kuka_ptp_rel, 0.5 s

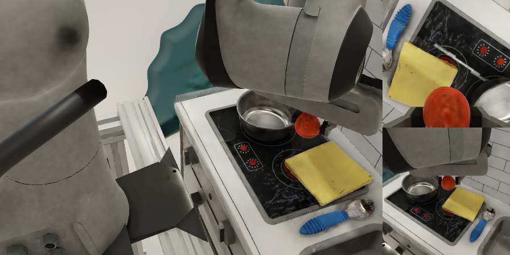R joints 9 22 -15 -156 -51 191 -121, 383 35 91, 16 4 -99, -55 83 -6, 39. Camera 49 -328 521, 24 68 -70, 94 -33 0

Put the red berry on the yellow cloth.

PTP_REL {A1 0.26, A2 6.97, A3 -3.27, A4 3.72, A5 1.13, A6 5.35, A7 -2.56}
GRIP(27.6)
